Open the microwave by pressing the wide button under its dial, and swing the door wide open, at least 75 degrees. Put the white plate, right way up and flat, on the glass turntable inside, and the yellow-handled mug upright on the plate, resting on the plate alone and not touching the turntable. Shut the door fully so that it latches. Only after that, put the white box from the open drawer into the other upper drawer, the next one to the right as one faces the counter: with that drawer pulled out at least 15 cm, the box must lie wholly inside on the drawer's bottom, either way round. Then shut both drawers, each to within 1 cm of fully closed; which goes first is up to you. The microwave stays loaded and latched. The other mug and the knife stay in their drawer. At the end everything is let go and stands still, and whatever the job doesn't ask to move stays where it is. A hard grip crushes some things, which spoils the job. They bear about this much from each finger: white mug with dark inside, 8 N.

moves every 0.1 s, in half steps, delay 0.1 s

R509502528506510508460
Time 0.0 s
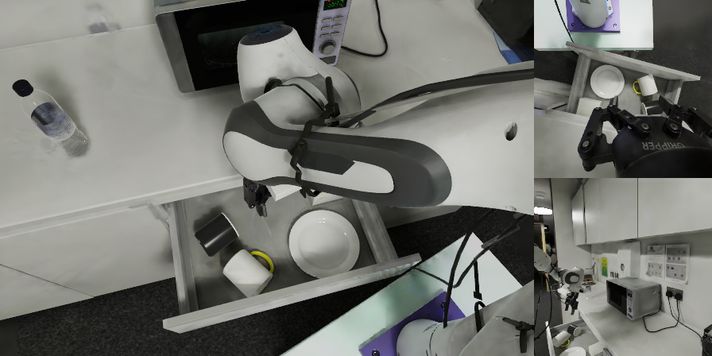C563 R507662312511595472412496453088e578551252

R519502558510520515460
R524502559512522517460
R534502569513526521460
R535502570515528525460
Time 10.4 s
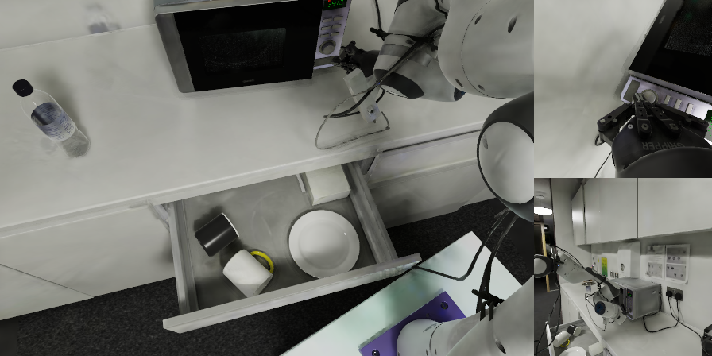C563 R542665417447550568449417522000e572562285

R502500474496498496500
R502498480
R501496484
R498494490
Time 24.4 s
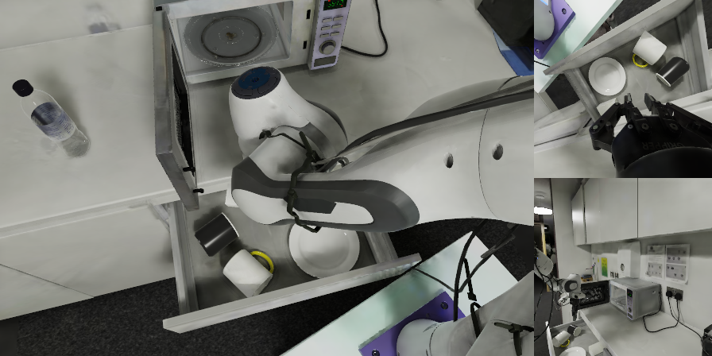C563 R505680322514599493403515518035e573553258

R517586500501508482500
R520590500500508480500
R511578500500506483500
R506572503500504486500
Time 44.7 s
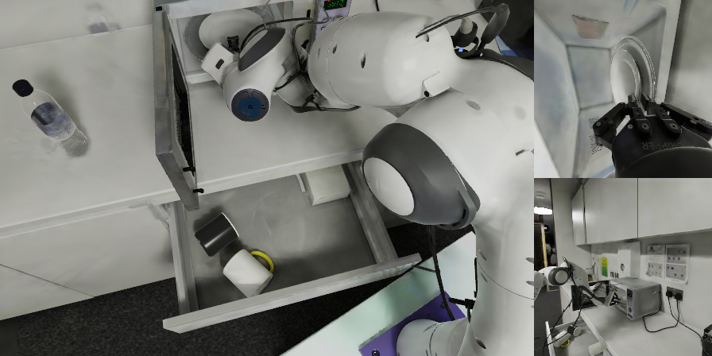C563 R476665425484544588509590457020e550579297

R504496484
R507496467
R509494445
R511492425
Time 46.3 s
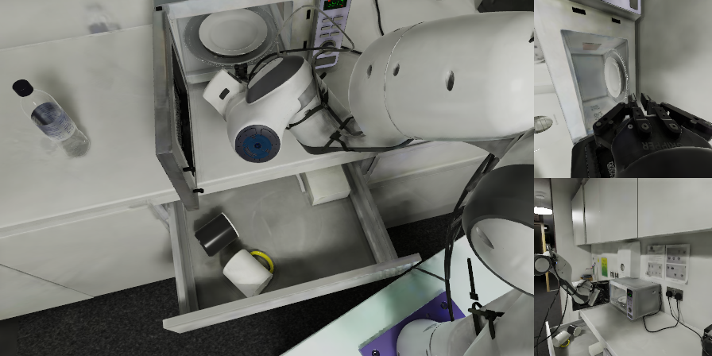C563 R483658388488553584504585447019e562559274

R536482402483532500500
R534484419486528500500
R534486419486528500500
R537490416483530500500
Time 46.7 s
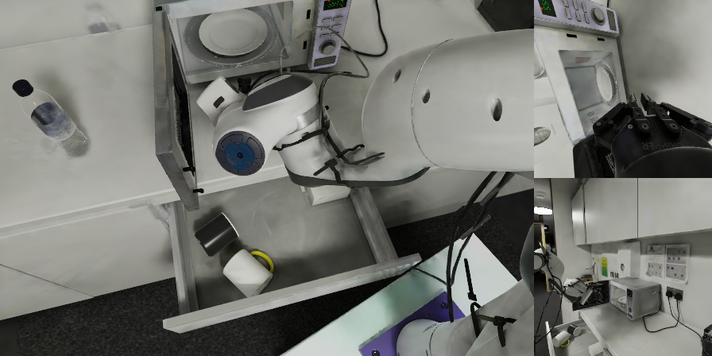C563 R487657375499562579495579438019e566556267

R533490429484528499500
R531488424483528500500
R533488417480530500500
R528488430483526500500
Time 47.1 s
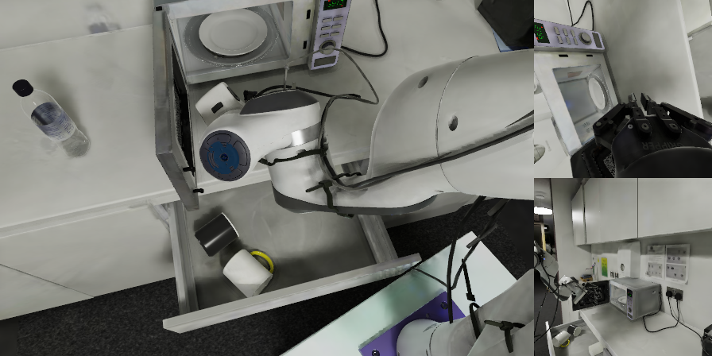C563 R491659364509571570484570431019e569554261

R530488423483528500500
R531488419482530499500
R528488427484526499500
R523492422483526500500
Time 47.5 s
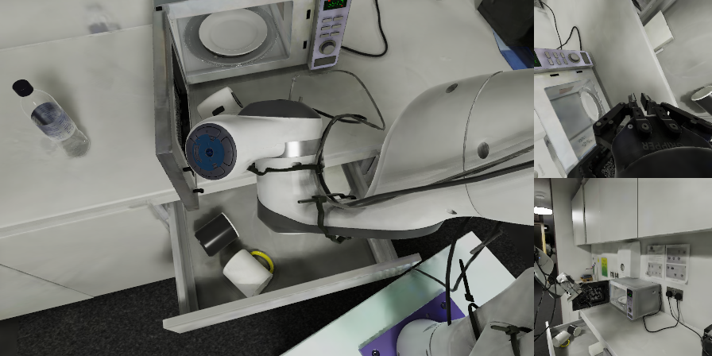C563 R495659352517579559473562426019e572553257

R521500418480528503500
R517502425482526502500
R510510423480522503500
R504518421479522505500
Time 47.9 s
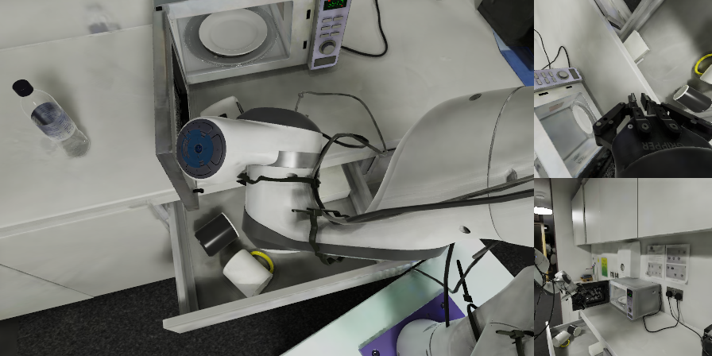C563 R497662341521585548462552423019e574552254

R501524421477520506500
R496532421477520506500
R490538421479518507500
R486542420478516509500
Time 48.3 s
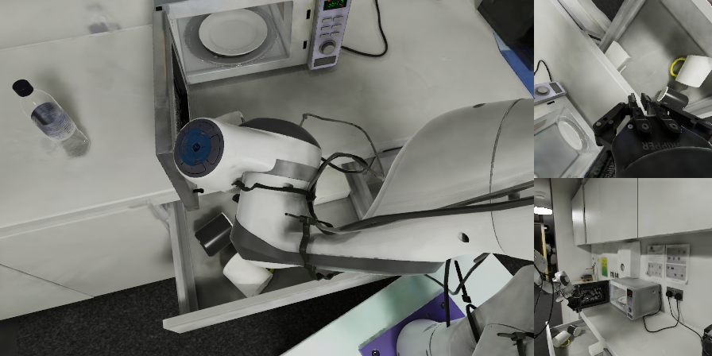C563 R496668328521592533452539421019e574552253

R486530442486512506500
R482534444485512507500
R476542441482512510500
R471552433479514513500
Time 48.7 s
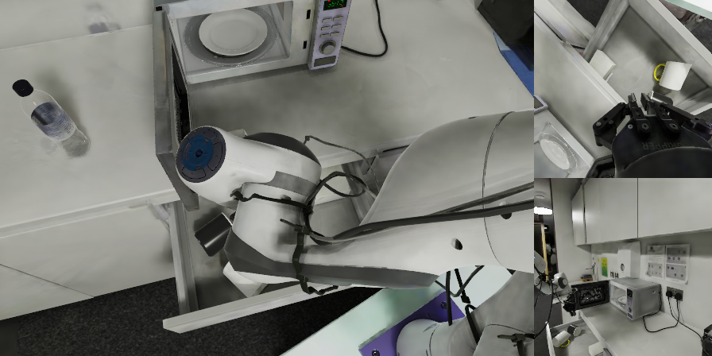C563 R496674318519596522446529421019e574552253

R474542450486510509500
R475544448486510509500
R472548442482512510500
R469552437480514512500
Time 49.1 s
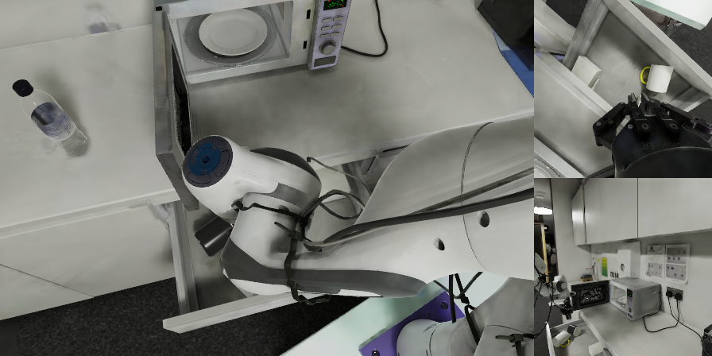C563 R493681309515598512440518422019e572552254

R472542448485510510500
R474538455487508507500
R477532461489508506500
R478528462489506506500
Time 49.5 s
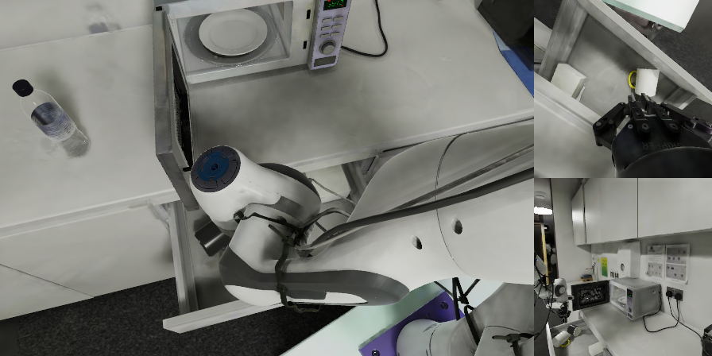C563 R491687302511599502435509424019e570553255

R478526468492506506500
R480522472492504506500
R481518476493504504500
R483516480494502503500
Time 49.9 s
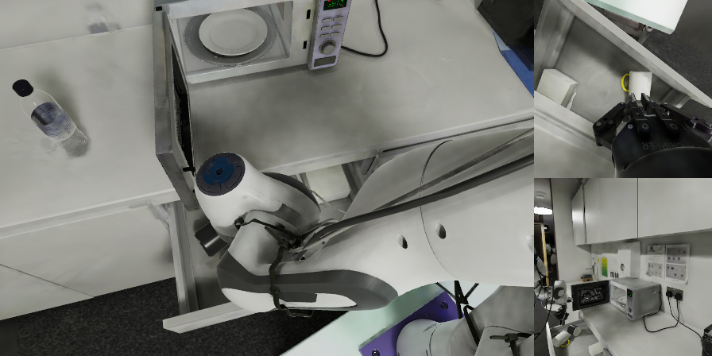C563 R490690297508600497433503426019e568553256

R481514482494502503500
R481514482
R483514480496502504500
R484512485
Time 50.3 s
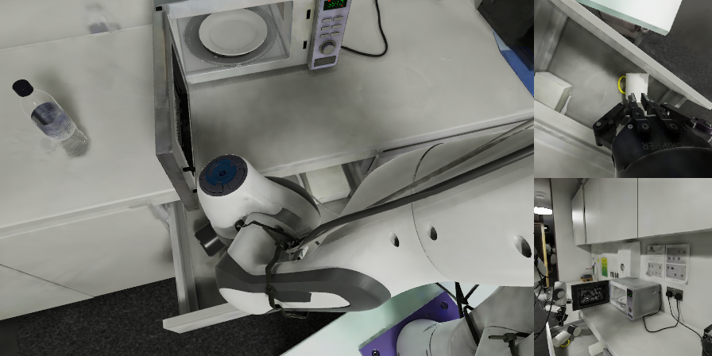C563 R489692295507600494432500427019e568553256

R486508489
R487504493
R487502496
R487502496
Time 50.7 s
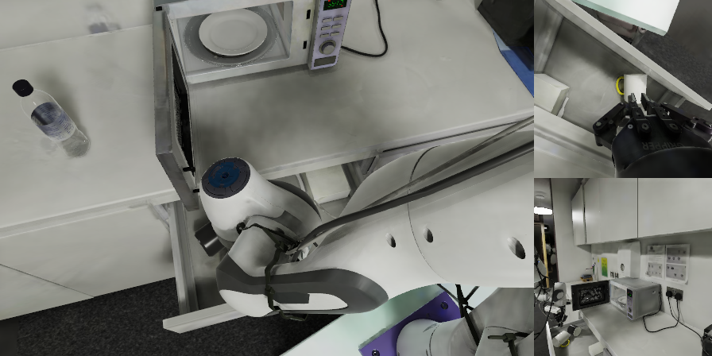C563 R489693294506600494432499427019e567554256

R487502496
R490500499
R492500500
R493498502
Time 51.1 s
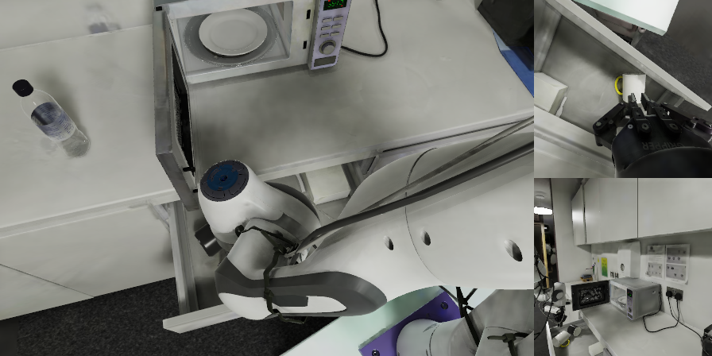C563 R488693293506600494432499427019e567554256

R494498503
hold
hold
hold
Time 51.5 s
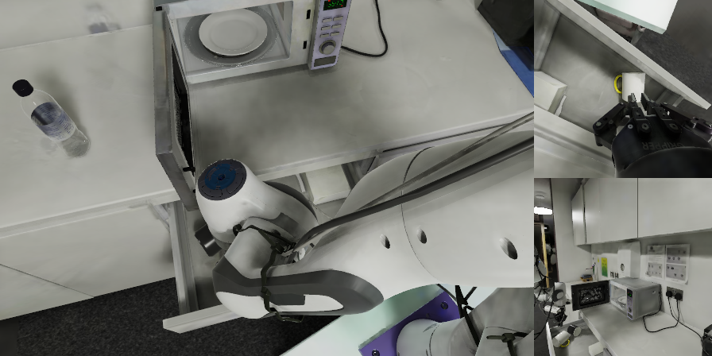C563 R487693294505600494432499427019e566554257

hold
hold
hold
hold
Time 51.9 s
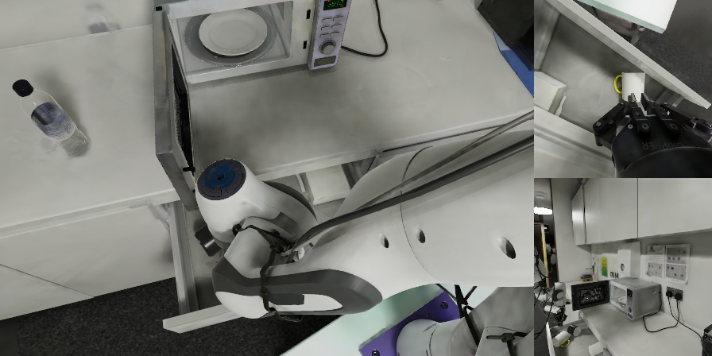C563 R487693294505600494432499427019e566554257

hold
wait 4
R500526500500500497540
R496554499500502497540
R492578500501502499540
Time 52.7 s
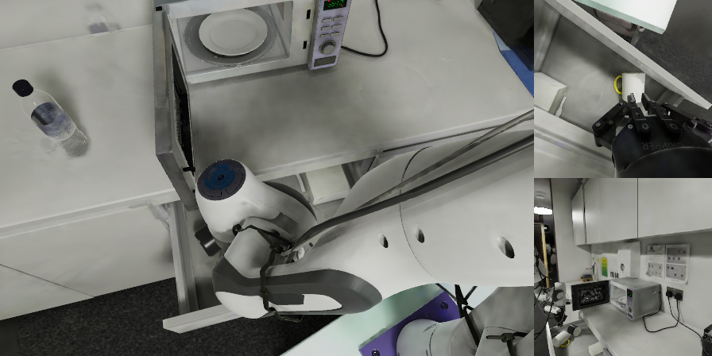C563 R488695293507600493431499428031e564555258

R486594503501500501540
R485598505503500503540
R486594506503500503539
R487586504503498503531
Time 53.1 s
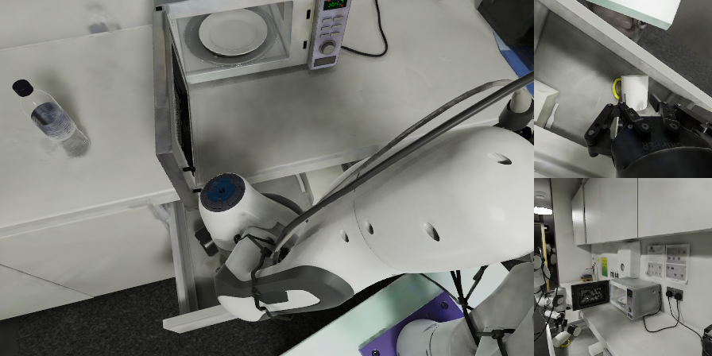C563 R488707292507599492430499428065e557558263

R487578504503498503522
R489554506504498501513
R492550506506498503505
R492544506504498504500
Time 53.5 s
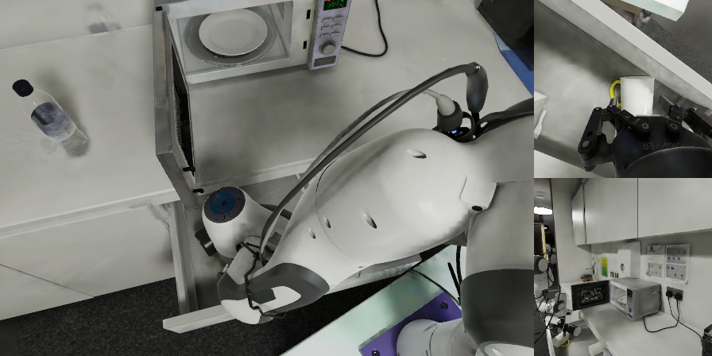C563 R487716292508599491430499428088e550562267

R493542507504498504500
R494534509504498504500
R494530509504498504500
R494528509506498503500
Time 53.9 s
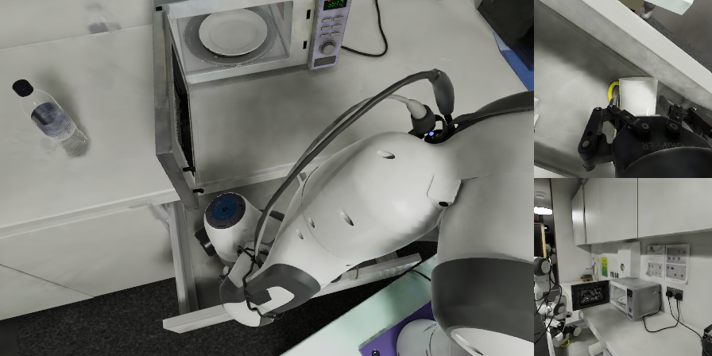C563 R487721291507599491430499429088e547564269

R496526510506498503500
R496526510506498503500
R496526510504498504500
R496528510504498504500
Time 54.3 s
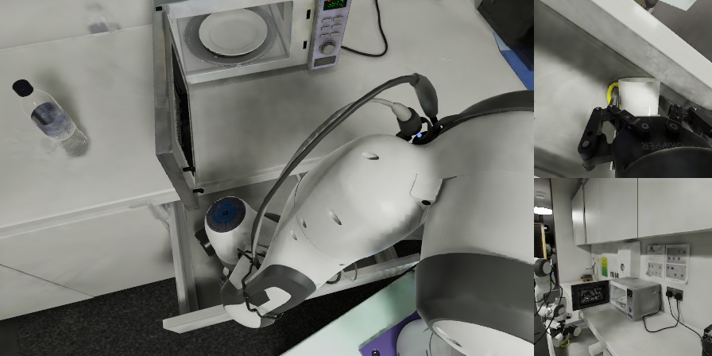C563 R487724291508599491430499429088e545566270

R496522510504498504500
R497518511506498503500
R497512511506498503500
R497508511506498503500
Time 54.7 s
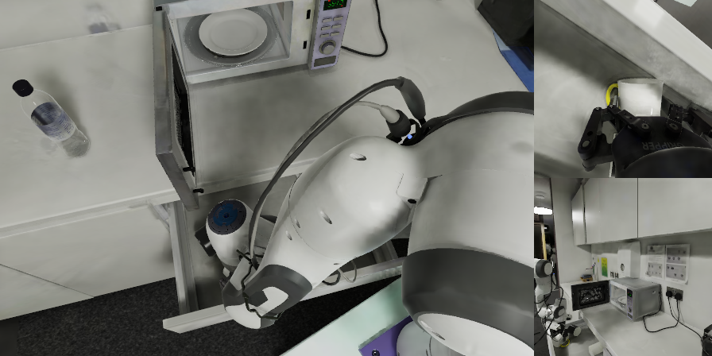C563 R487726291508599491430499429088e543567271

R496506510504498504500
R496504510504498504500
R497504509
R501504504
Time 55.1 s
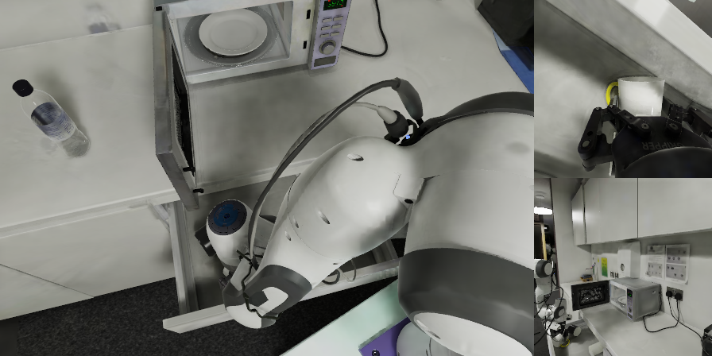C563 R487727292506600493430499428088e543568271

hold
hold
hold
hold
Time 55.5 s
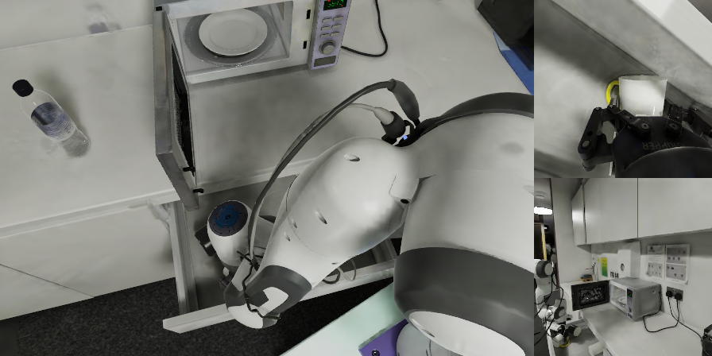C563 R487727292506600493431499428088e542568271

R503498500
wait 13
R501498501500500500460
R501498501500500500460
R500500500500500500460
R500500500500500500460
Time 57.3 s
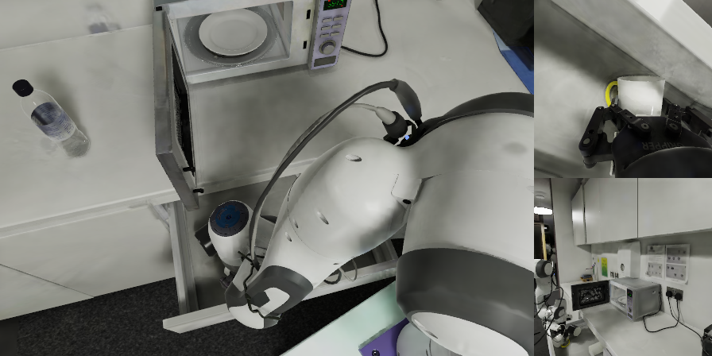C563 R487727292506600493431499428082e543568271

R500500500500500500460
R500500500500500500460
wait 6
R497460503
R496422504
R493384507
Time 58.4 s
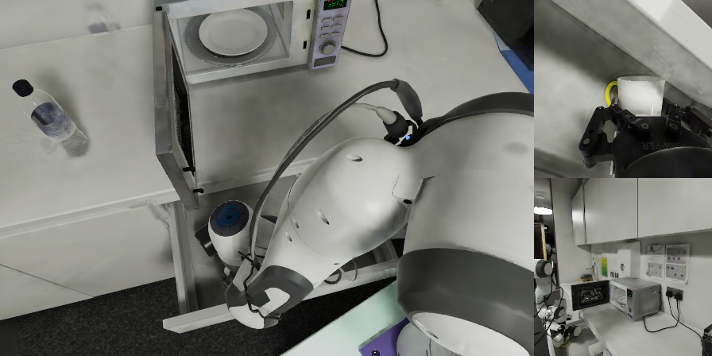C563 R486725293506600494430499428082e545566270

R494356509500498497490
R507342518506496494490
R517342528510492493490
R536354555521488487490
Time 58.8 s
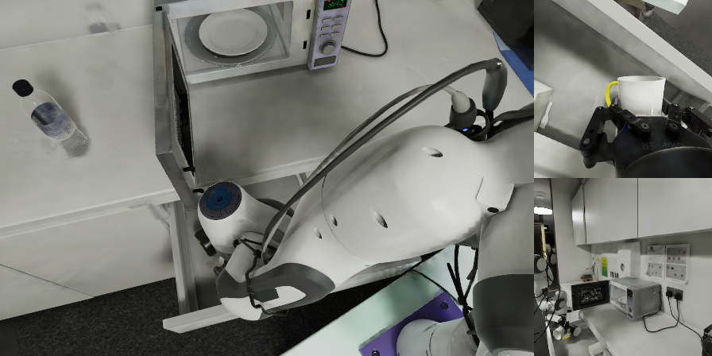C563 R486706296507600496432502427082e556559264

R554366577531484482490
R565378594538482478490
R571386602541482475490
R570390603542480474490
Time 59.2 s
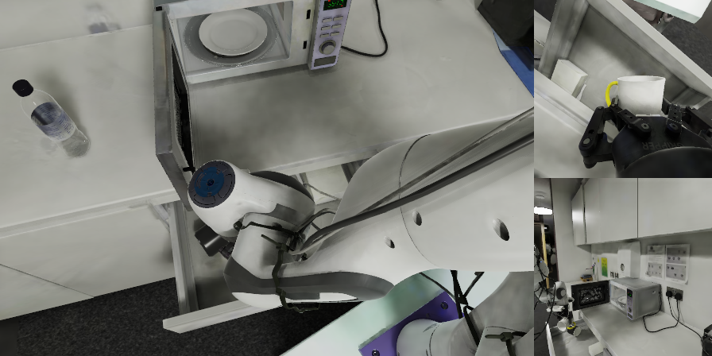C563 R494688310516598515440522423082e568554257

R568390605543480475490
R557396602539476474490
R548400600536472474490
R531416589528466471490
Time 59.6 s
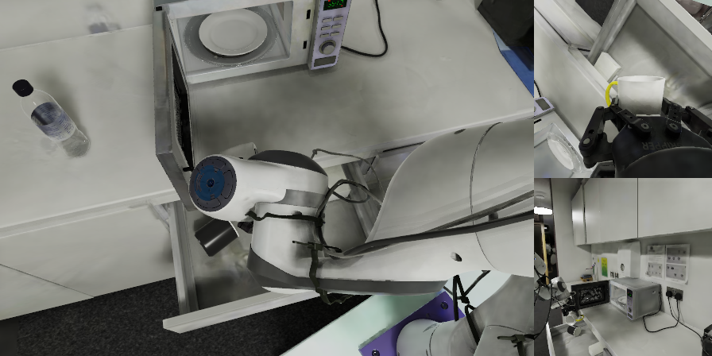C563 R504673327526588540455548424082e575552253

R517430580522460469490
R498444571514456466490
R487452568506454465490
R478458565505454463490
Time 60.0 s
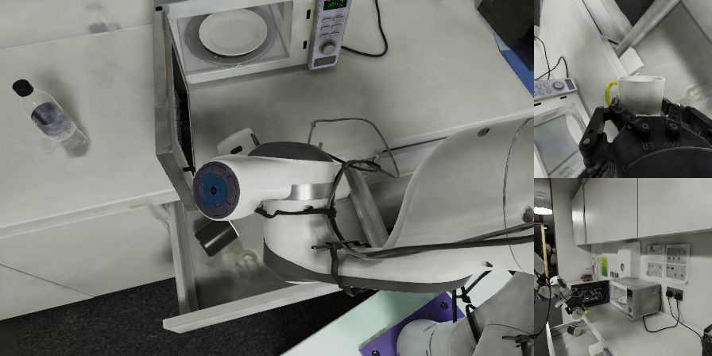C563 R507667335528581552476558422082e577551252

R474462567504454462490
R473466568504452462490
R472468570504452462490
R472468570504452462490
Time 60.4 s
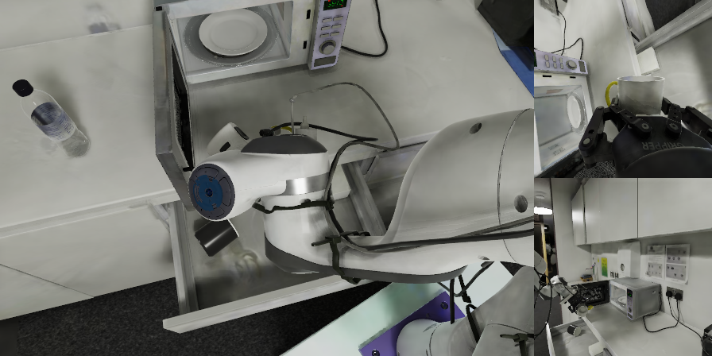C563 R505662343528574561504562422082e576552253

R470468568502454463490
R469470570502454463490
R466470570502452463490
R464472571502450463490
